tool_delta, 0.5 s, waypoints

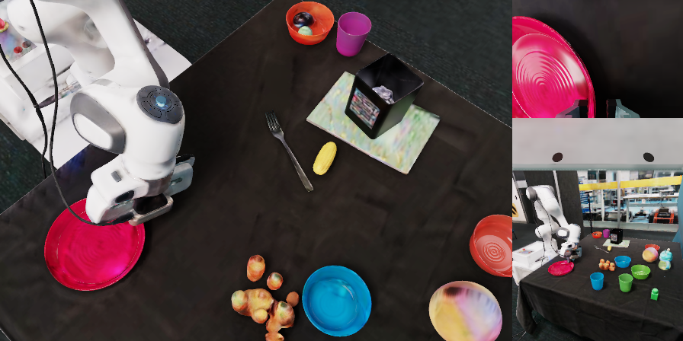R -227 749 300, -32 92 -24, 72 40 57, 20. Camera 775, 0 89 46, 100 0 0

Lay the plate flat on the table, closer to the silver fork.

R498497502500500500491
